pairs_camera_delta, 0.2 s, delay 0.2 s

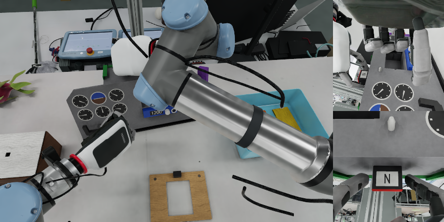R -122 -152 765, -12 -3 99, -98 18 -11, 58, tips -4 65 239, -3 145 228, -24 81 150, -42 83 144, -64 89 139. L -161 61 714, -17 -29 94, 98 -18 12, 29, tips 5 89 231, 2 140 223, 19 91 151, 38 92 152, 53 88 140. Camera 794, 1 -53 -85

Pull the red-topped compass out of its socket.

R: position x=-1 y=-1 z=-1 rotation rx=+0.0 ry=-0.3 rz=+0.2 grip=-58 thumb thumb_x=-1 thumb_y=+10 thumb_z=-2 index index_x=-1 index_y=-7 index_z=-1 | L: position x=+0 y=+0 z=+0 grip=+7 thumb thumb_x=+0 thumb_y=+0 thumb_z=+0 index index_x=+0 index_y=+0 index_z=+0 middle middle_x=+0 middle_y=+0 middle_z=+0
